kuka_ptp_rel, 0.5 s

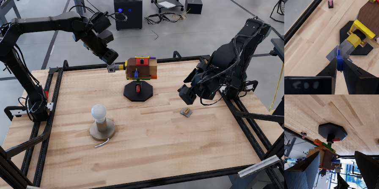R joints 38 92 75 -72 46 -106, -71 -163 190, 58 44 -68, -73 65 -20, 51. L joints 19 84 78 -55 -11 -13, 140 135 215, 32 -39 -86, -82 -57 -5, 8. Camera -659 95 726, 72 -11 -69, -15 -99 0

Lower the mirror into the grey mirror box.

R: GRIP(51.7)
L: PTP_REL {A1 4.27, A2 7.86, A3 9.99, A4 -9.67, A5 7.58, A6 0.27}
L: GRIP(5.8)
